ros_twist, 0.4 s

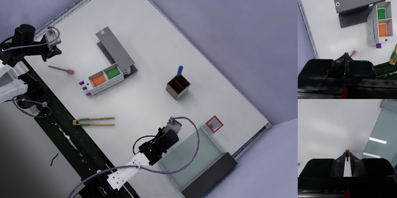R 326 -305 59, 54 14 -83, 24 -97 0, 13. L 222 303 175, 74 -23 -64, -31 -95 -3, 0. Camera 199 -348 1356, 15 18 -97, 75 -66 0

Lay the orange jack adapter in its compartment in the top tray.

right_twist: {linear: {x: -0.008, y: 0.067, z: 0.086}, angular: {x: 0.00, y: 0.01, z: -0.01}}
right_gripper: {position: 0.000}
left_twist: {linear: {x: 0.002, y: 0.009, z: -0.005}, angular: {x: -0.01, y: 0.03, z: 0.02}}
left_gripper: {position: 0.000}
